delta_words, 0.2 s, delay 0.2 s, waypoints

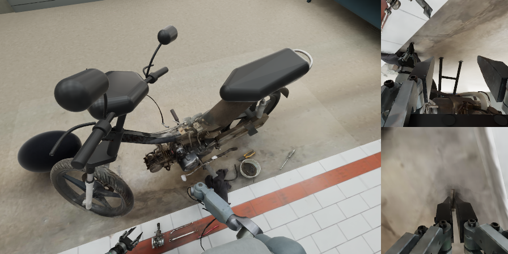R 62 1476 348, 0 99 11, 1 11 -99, 6. L -302 1253 107, 39 67 63, -85 1 52, 49. Camera 1493, 0 83 55, 100 0 0

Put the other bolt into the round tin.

R right 7 up 36 near 18 tipnear 1 cw 1 close 6 L right 0 tipaway 0 open 1
